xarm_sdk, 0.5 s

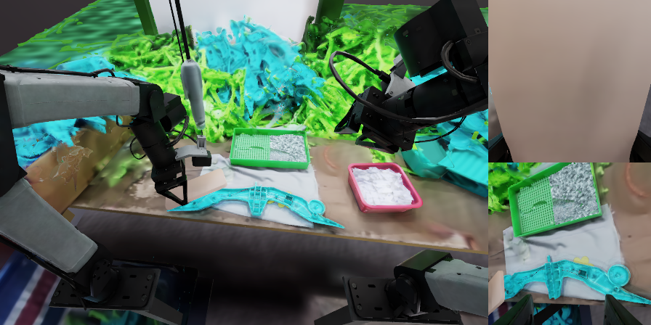R 232 -186 257, 49 29 -82, -20 -88 -43, 48. L 203 172 87, -27 -27 -92, -88 -31 35, 78. Camera -96 2 553, 64 3 -76, 4 -100 -1
right.set_servo_cartesian([232.1, -186.0, 257.4, -152.2, -22.0, -24.0])
right.set_gripper_position(419)
left.set_servo_cartesian([202.6, 171.9, 87.1, 159.1, -9.0, -67.0])
left.set_gripper_position(675)

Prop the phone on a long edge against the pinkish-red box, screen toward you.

right.set_servo_cartesian([226.5, -142.3, 251.9, -142.9, -20.0, -33.1])
right.set_gripper_position(417)
left.set_servo_cartesian([202.8, 91.3, 132.1, 147.6, -11.7, -51.3])
left.set_gripper_position(572)
